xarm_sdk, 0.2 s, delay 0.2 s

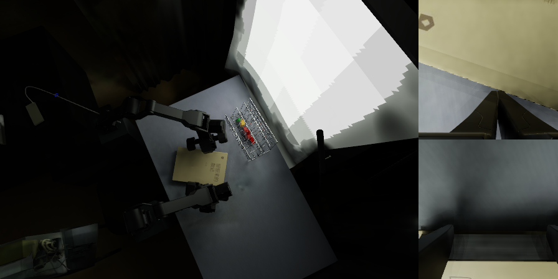R 323 -233 22, 16 25 -95, -85 53 -1, 69. L 407 -71 21, 5 -43 -90, -96 23 -17, 0. Camera 293 -323 1193, 11 24 -96, 91 -42 -1
right.set_servo_cartesian([322.8, -232.7, 21.9, -179.4, 17.2, -121.8])
right.set_gripper_position(680)
left.set_servo_cartesian([407.3, -70.8, 21.2, -169.5, -23.8, -107.7])
left.set_gripper_position(0)

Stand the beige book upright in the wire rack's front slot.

right.set_servo_cartesian([327.4, -227.5, 27.3, -179.1, 18.7, -121.0])
right.set_gripper_position(678)
left.set_servo_cartesian([399.0, -80.3, 24.0, -170.0, -24.8, -108.9])
